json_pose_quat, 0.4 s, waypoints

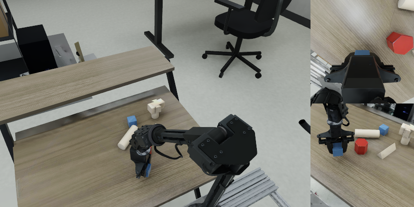R 214 57 49, 1 0 -100, 74 -68 1, 30. Camera -143 193 668, 66 -32 -68, -42 -91 1
{"arm": {"position": [0.214, 0.057, 0.049], "rotation": [0.004, 0.915, 0.402, 0.004], "gripper": 0.030}}

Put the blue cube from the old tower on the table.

{"arm": {"position": [0.206, 0.061, 0.029], "rotation": [-0.002, 0.910, 0.414, -0.002], "gripper": 0.025}}
